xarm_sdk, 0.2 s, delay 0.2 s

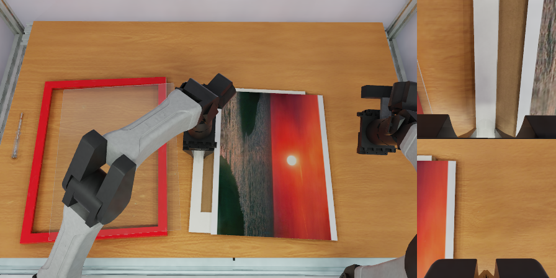R 328 -382 65, 40 -1 -92, -4 -100 0, 0. L 333 17 18, 11 1 -99, -5 -100 -1, 25. Camera 18 5 843, 40 -1 -92, 0 -100 2
right.set_servo_cartesian([328.3, -381.5, 64.5, -179.9, -23.4, -2.4])
right.set_gripper_position(0)
left.set_servo_cartesian([333.0, 17.2, 18.3, -179.2, -6.3, -3.0])
left.set_gripper_position(284)

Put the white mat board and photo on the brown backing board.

right.set_servo_cartesian([328.4, -381.4, 64.6, -179.9, -23.4, -2.4])
left.set_servo_cartesian([334.1, 17.9, 13.4, -179.1, -5.8, -3.1])
left.set_gripper_position(410)
